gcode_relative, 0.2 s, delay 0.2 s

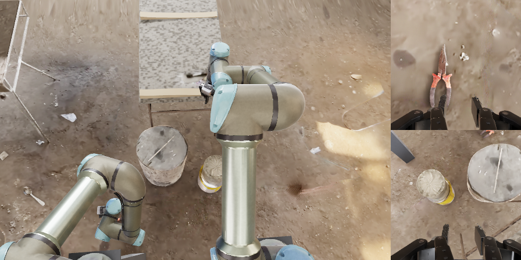R 692 -169 706, -23 6 -97, 57 82 -8, 39. L 277 383 204, 3 22 -98, 100 0 3, 38. Camera 83 -8 1866, 38 -6 -92, -7 -100 4

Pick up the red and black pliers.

T1 G91 G1 X9.2 Y4.4 Z-17.2 A0.6 B1.3 C-1.0 S37.4
T2 G91 G1 X-6.3 Y0.8 Z-39.3 A0.3 B0.4 C-0.2 S37.1
